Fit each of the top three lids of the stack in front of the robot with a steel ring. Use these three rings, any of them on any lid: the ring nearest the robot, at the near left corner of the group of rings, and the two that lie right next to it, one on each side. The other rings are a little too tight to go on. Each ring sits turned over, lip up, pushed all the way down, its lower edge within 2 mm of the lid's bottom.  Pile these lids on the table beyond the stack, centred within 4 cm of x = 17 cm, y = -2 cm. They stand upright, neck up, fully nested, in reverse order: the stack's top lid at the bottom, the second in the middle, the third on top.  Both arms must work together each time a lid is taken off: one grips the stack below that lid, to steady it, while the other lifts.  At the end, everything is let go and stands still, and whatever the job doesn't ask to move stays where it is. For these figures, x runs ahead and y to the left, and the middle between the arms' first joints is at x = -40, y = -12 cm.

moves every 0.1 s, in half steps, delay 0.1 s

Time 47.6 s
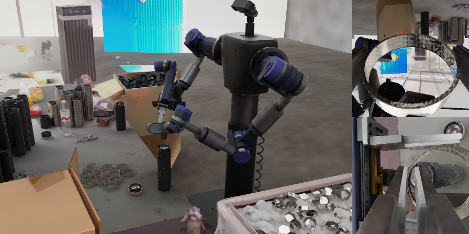C520 R481664677479571433480564574012e504676782 L480671684477534591403500475068e573683635

hold
hold
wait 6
R502492507501498498500e495496496
R507472522505496493500e484482479
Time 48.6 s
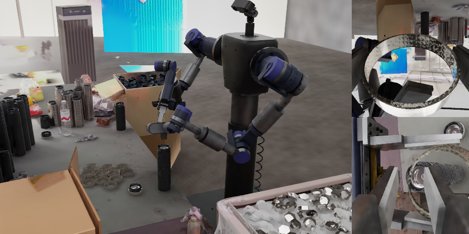C520 R481664677479571433480564574022e504676782 L480671684477534591403500475068e573683635

R512450538509492486500e471466462
R521438548512488485500e466458454
R520442550510488489500e470460459
R514460533505492493500e482472474
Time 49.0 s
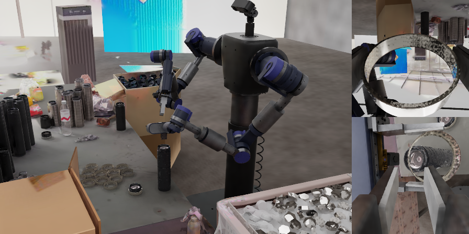C520 R485654686491578438482560578022e499669775 L480671684477534591403500475068e573683635

R504484512e493490491
R501498503
hold
hold
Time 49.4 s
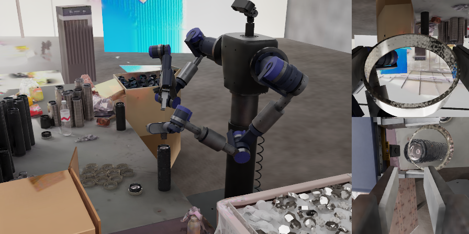C520 R486650689494578438481560578022e497667773 L480671684477534591403500475068e573683635

hold
R500500500502484511500 L500500500490514541500
R500498500503470522500 L500500500479530582500
R500500500502468524500 L502502501477534587500e513510424
R498500499501468526500 L500502500477534587500e512508415
R497500501503468527500e458488521 L501504496474534589500
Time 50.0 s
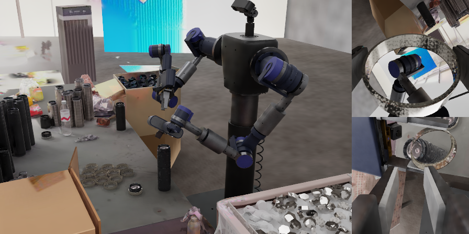C520 R487650689495578438456554572022e492665775 L480670684476534591418443500068e575684625

R497500501503468527500e461488520 L501502498476532589500
R497500501501468526500 L501502498476532589500
R500500500502468524500 L501502498477534587500e504498453
R498500499503468527540 L500500500477534587500e502496454
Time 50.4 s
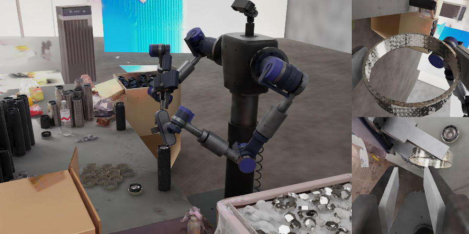C520 R487650689495579438429541558022e484663779 L480671684476534591479407529068e576684615

R497500501503468527540 L501502498474532589500
R497500501502468524540 L501500498476532589500
R498500499501468526522 L500500500477534587500
R500500500503468527507 L500502500475534587500
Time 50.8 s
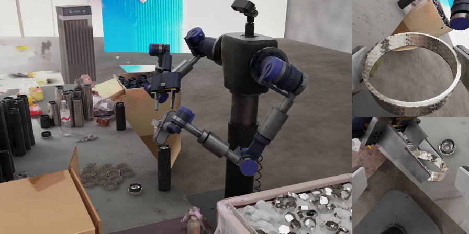C520 R486650689495579438410523538080e478661782 L480671684476534591552425541068e576684608

R499500502504468525500e490494505 L500502500477534587500
R497498501501468526500e494496504 L501500498477532587500
R499500497502468524500 L501500498476532589500
R500502500502482513500 L500500500487518548500
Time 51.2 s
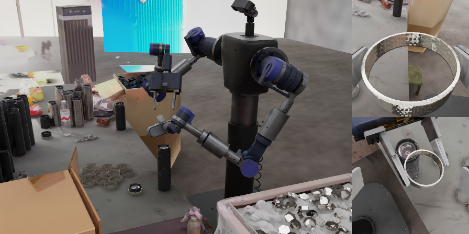C520 R486650689494579438402506517084e475659784 L480671684476534591592479532068e576683603

L500502500498502506500
hold
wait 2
L502512475e507506509
L512542419497500501500e528518529
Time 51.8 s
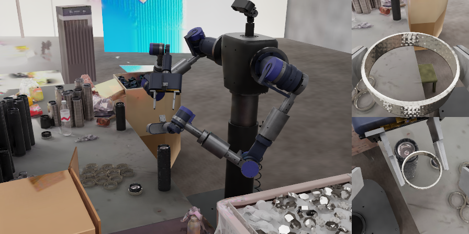C520 R486650689494579438400500508084e474658784 L480671683476534591597500525068e577683602

L531568386e543524545
L536560411499498497500e537520539
L519526464e517508517
L502504494
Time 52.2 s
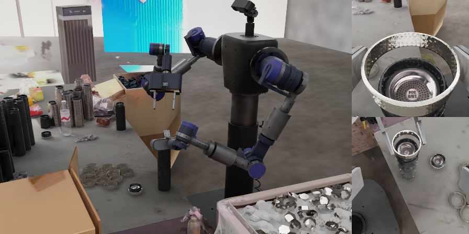C520 R486650689494579438400500508084e474658784 L485683665476536590597500526068e584686609

hold
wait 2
L500504500
L500506500
L502506501
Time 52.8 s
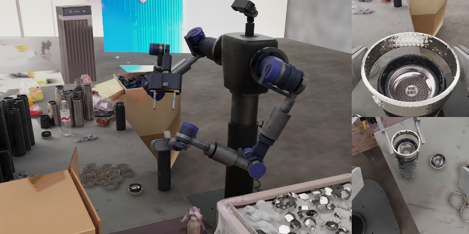C520 R486650689494579438400500508084e474658784 L486683664476536590597501526068e584687609

L501506503
L499506502
L500506500
L500506500
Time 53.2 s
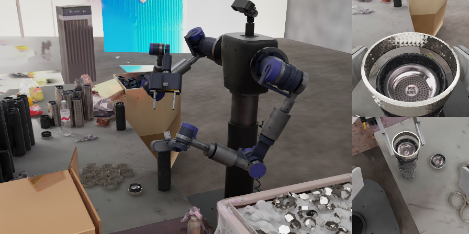C520 R486650689494579438400500508084e474658784 L485684664476536590597501526068e584687609

L500506500
L500504500
L500504500
L502506501
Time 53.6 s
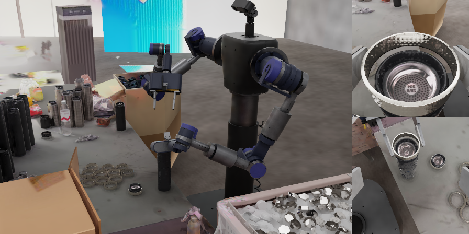C520 R486650689494579438400500508084e474658784 L486685664476536590597501526068e585687609

L502506501
L500506500
L500506500
L500504500
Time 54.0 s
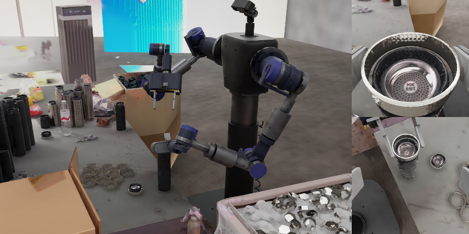C520 R486650689494579438400500508084e474658784 L486686665476536590597501526068e585687609

hold
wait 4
L500506500
L500510500
L501508498
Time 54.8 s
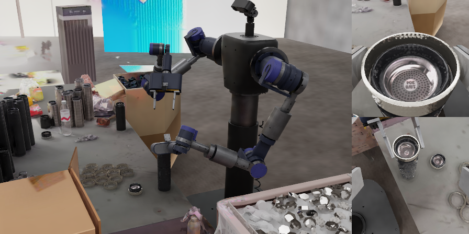C520 R486650689494579438400500508084e474658784 L486687665476536590597501526068e585687609

L501506498
L500506500
L500506500
hold
